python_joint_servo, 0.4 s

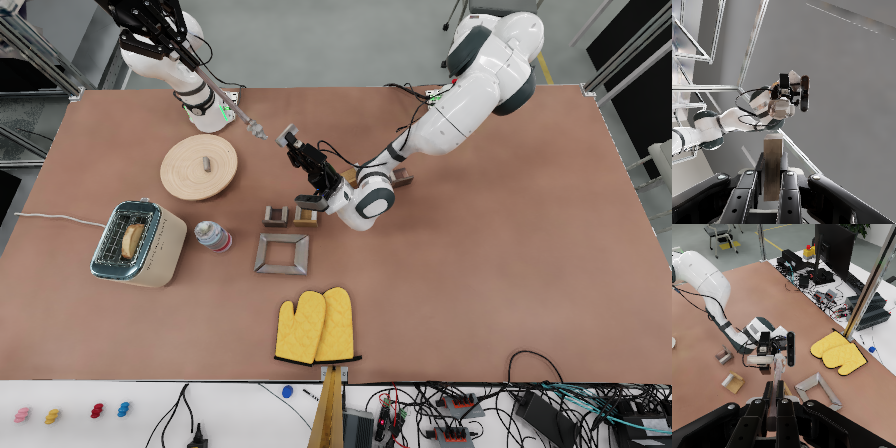R joints 44 -44 -12 -131 15 129 -32, 381 -243 585, 36 62 -70, 87 -50 0, 8. L joints -21 56 -25 -86 -111 72 48, 410 -94 407, -34 -57 75, 38 64 67, 17. Camera 828 28 931, -35 -1 -94, 0 100 -1
right.servo_j([0.761, -0.770, -0.208, -2.294, 0.256, 2.249, -0.564])
right.gripper.move(0.008)
left.servo_j([-0.374, 0.971, -0.436, -1.498, -1.929, 1.255, 0.837])
left.gripper.move(0.017)

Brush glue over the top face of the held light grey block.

right.servo_j([0.513, -0.932, 0.204, -2.479, 0.053, 2.425, -0.205])
right.gripper.move(0.000)
left.gripper.move(0.000)
